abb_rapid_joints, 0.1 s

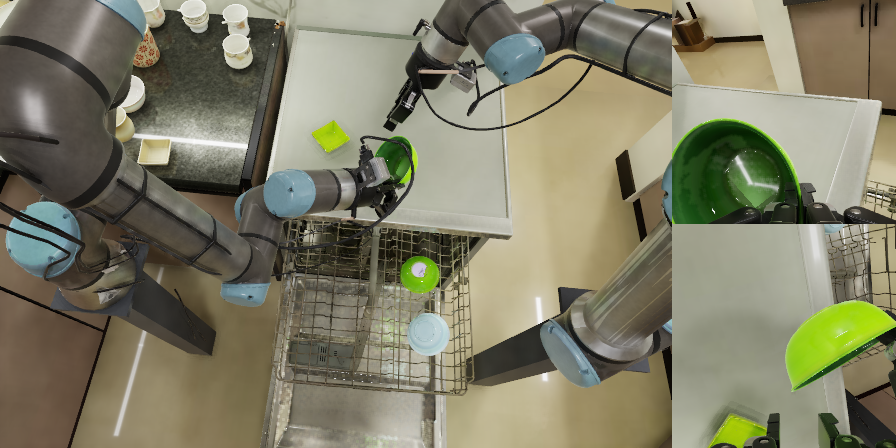R joints 119 -78 103 -114 -66 -46, 349 -53 182, -22 35 -91, -93 20 30, 30. L joints -4 -64 128 -199 -60 -190, 230 -77 125, 46 -65 -60, -88 -42 -22, 5. Camera -240 19 940, 41 2 -91, 10 -99 2
T_ROB_R: MoveAbsJ [119.5,-77.8,103.2,-114.3,-65.7,-46.0], vmax, fine, tool0;
T_ROB_R: g_MoveTo 29.7;
T_ROB_L: MoveAbsJ [-3.7,-64.5,128.3,-199.3,-59.6,-189.8], vmax, fine, tool0;
T_ROB_L: g_MoveTo 5.4;

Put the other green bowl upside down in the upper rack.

T_ROB_R: MoveAbsJ [119.5,-77.8,103.7,-114.7,-65.7,-46.0], vmax, fine, tool0;
T_ROB_R: g_MoveTo 29.9;
T_ROB_L: MoveAbsJ [-3.6,-64.6,128.4,-199.3,-59.7,-189.8], vmax, fine, tool0;
T_ROB_L: g_MoveTo 0.0;
